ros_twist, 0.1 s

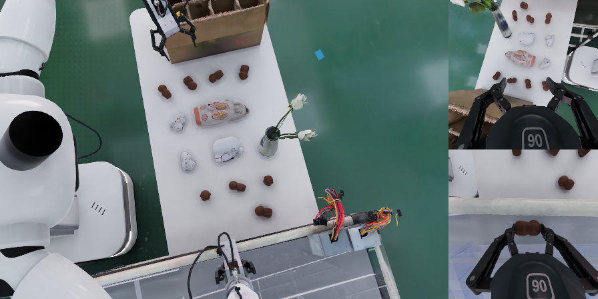R 415 -316 165, -2 18 -98, 100 10 0, 64. L 354 401 287, 26 -47 -84, -94 -32 -12, 98. Camera 404 -215 1333, 4 24 -97, 99 -15 0

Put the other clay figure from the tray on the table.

right_twist: {linear: {x: 0.003, y: 0.000, z: 0.090}, angular: {x: 0.00, y: 0.00, z: 0.00}}
right_gripper: {position: 0.023}
left_twist: {linear: {x: 0.000, y: 0.000, z: 0.000}, angular: {x: 0.00, y: 0.00, z: 0.00}}
left_gripper: {position: 0.098}
